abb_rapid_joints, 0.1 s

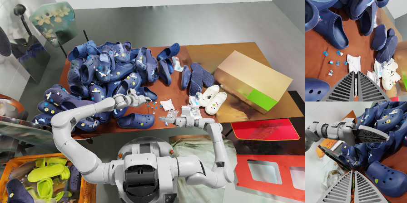R joints -88 -45 20 -111 59 -54 62, 399 -133 233, 28 95 -14, 67 -30 -68, 4. L joints -20 52 103 -116 -160 -1 34, 577 -62 213, 43 -58 -69, 13 -72 68, 5. Camera -146 -40 1298, 55 -4 -84, -7 -100 -1
T_ROB_R: MoveAbsJ [-87.8,-44.6,20.0,-111.3,59.2,-54.1,62.4], vmax, fine, tool0;
T_ROB_R: g_MoveTo 3.5;
T_ROB_L: MoveAbsJ [-19.6,51.6,102.8,-116.3,-160.0,-1.3,34.1], vmax, fine, tool0;
T_ROB_L: g_MoveTo 5.3;

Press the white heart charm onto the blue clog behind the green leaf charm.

T_ROB_R: MoveAbsJ [-83.6,-47.5,15.7,-106.5,61.3,-54.3,64.4], vmax, fine, tool0;
T_ROB_R: g_MoveTo 4.4;
T_ROB_L: MoveAbsJ [-14.5,61.2,100.7,-121.5,-159.3,2.0,25.1], vmax, fine, tool0;
T_ROB_L: g_MoveTo 1.0;
